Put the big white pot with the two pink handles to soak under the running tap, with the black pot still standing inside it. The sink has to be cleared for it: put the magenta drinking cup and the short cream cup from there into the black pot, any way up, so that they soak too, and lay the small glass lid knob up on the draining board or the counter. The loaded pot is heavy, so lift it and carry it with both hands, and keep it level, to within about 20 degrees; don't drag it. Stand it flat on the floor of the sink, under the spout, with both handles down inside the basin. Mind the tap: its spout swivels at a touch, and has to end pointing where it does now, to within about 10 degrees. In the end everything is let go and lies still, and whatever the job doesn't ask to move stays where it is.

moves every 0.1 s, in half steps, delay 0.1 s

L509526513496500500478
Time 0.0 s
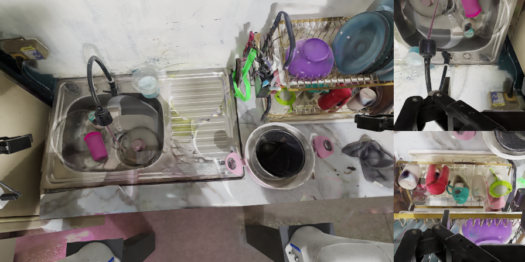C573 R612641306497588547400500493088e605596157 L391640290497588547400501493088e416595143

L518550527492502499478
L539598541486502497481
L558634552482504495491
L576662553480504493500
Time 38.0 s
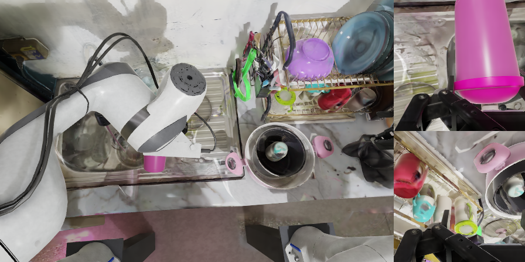C573 R628667309466590527438500422087e632587174 L473674302467595502405467500078e422570214

L660502501552524496490
L664504501552524492490
L666502499551524486490
L670502496551524483490
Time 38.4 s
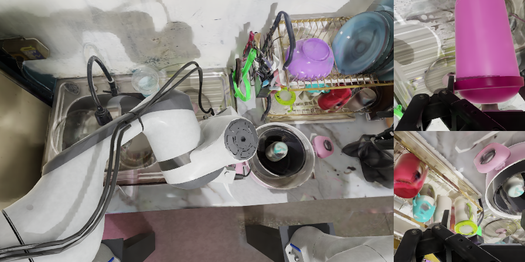C573 R628667309466590527438500422087e632587174 L498675301472591531405469507078e427571214

L674500494549524477490
L678498492548524475490
L682498490546524471490
L684498488546524469490
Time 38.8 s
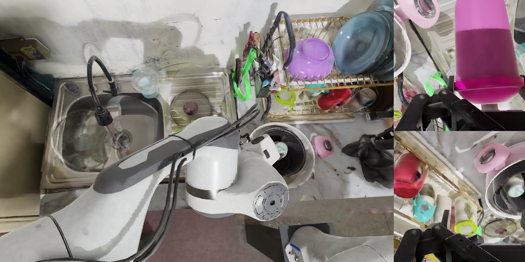C573 R628667309466590527438500422087e632587174 L523675298488583555404476516078e433573217

L687498483544526465490
L689498481542528463490
L681498480538528463490
L671496480536526463490
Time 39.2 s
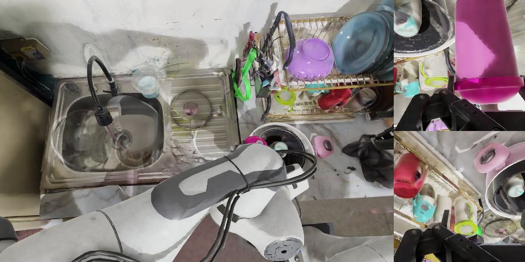C573 R628667309466590527438500422087e632587174 L552675294513566574405486528078e442577222

L639496485528520468490
L610494491520516475490
L570492499513508481490
L543488507507502487490
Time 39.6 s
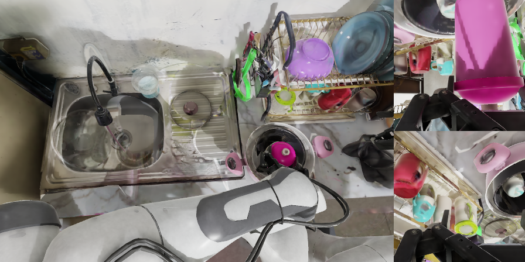C573 R628667309466590527438500422087e632587174 L567676291526556578407492537078e449581225

L525486508505500490490
L519484507505500492490
L516486503505500492490
L514488501505500492490
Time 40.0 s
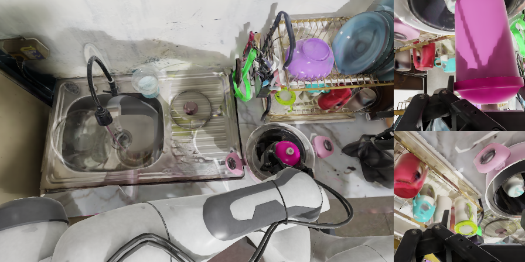C573 R628667309466590527438500422087e632587174 L570676292528555579407494537078e450583226

L512492501504500494490
L508496499
L504498502
hold
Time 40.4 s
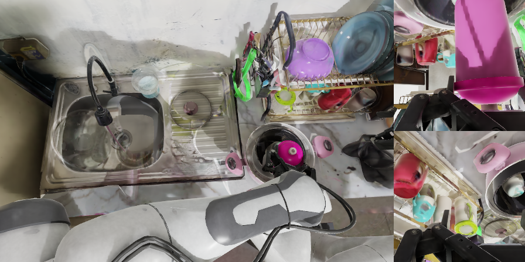C573 R628667309466590527438500422087e632587174 L572675292530553579407496537078e451583226

hold
hold
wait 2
L508516497502500502490
L516534495506500504490
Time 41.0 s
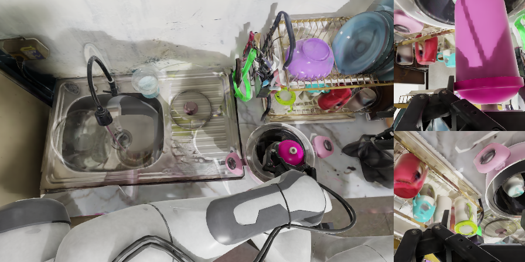C573 R628667309466590527438500422087e632587174 L572675292530553580407496537078e452584226

L516558493506498504490
L514576493
L510584497
L506586504
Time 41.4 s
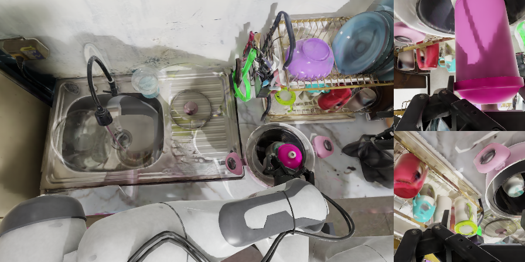C573 R628667309466590527438500422087e632587174 L573683291529551581407494537078e455586228

L504584506
L504582506
L504570504
L504558502
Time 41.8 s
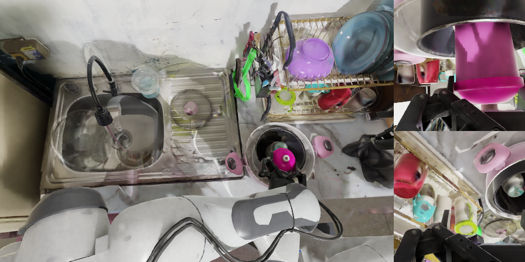C573 R628667309466590527438500422087e632587174 L573696291529551581407493537078e461592231

L502544502
L502532502
L500526502
L496524500
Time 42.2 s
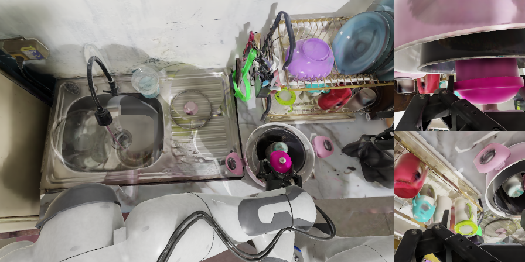C573 R628667309466590527438500422087e632587174 L574704291529551581407493537078e464596233

L496516500
L496508500
hold
L498496500
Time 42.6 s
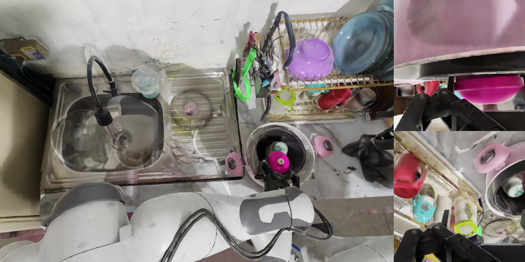C573 R628667309466590527438500422087e632587174 L573707291529551581407493537078e465597233

L500496500
hold
hold
hold
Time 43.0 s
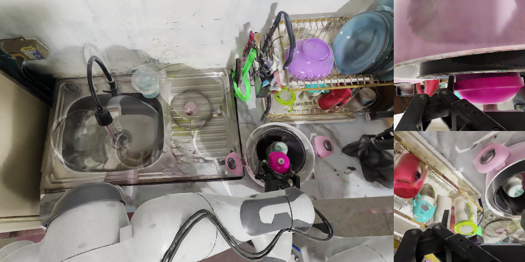C573 R628667309466590527438500422087e632587174 L573707291528551581407493537078e465597233

hold
R500500500500500500460 L498498500500500500514
R500498500500500500460 L498498500500500500510
R500498500500500500460 L498498500500500500510
R500498500500500500460
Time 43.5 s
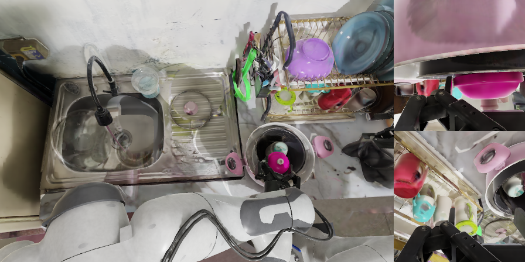C573 R628667309466590527438500422069e632587174 L573707291528551581407493537086e465597233

R496506504500502500460 L494480494
R491512509498502500470 L491462491
R481524511498504498480 L487432485498498502500
R469534512496504498490 L481412479496496504500
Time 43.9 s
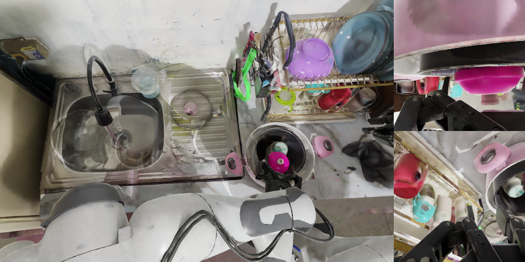C573 R628668309466590527437500422029e632587175 L574704291529550582407494536088e465596232

R455548513494506498500 L468410470483482509500
R447558514492508499500 L458416465473472514500
R441564514492508499500 L445442460451450515500
R437568514492510497500 L441466460435434514500
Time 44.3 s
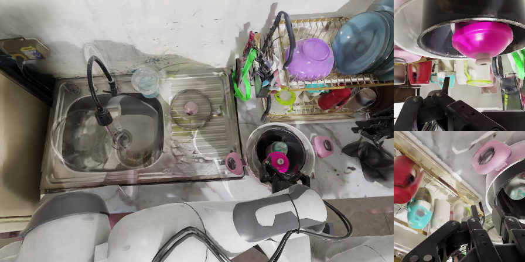C573 R622674310468591526435499424023e631584179 L571692288518557580403496525088e461591229

R437570512492510497500 L447492463422424507500
R439570510494512498500 L456510467418420498500
R438572508496514498500 L464528468417416484500
R440570506500516498500 L470542468418412474500
